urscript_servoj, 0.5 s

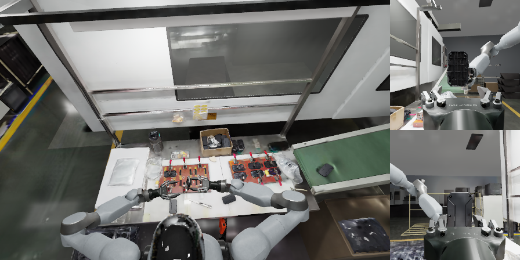R joints 1 33 -80 98 77 42 -42, 390 -16 600, 10 98 17, 100 -9 -2, 57. L joints 16 -27 66 -91 -76 -45 51, 382 50 559, 9 -98 17, -100 -9 -2, 79. Camera -60 -54 1649, 64 -2 -77, -6 -100 -3
servoj([0.0258, 0.5681, -1.3894, 1.7051, 1.3497, 0.7284, -0.7338]) # right
rq_move(113) # right
servoj([0.2724, -0.4690, 1.1565, -1.5915, -1.3338, -0.7855, 0.8900]) # left
rq_move(58) # left

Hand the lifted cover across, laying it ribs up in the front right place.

servoj([0.0198, 0.5665, -1.3772, 1.7058, 1.3487, 0.7210, -0.7355]) # right
rq_move(156) # right
servoj([0.3200, -0.4694, 1.0894, -1.5822, -1.3245, -0.7644, 0.9055]) # left
rq_move(56) # left
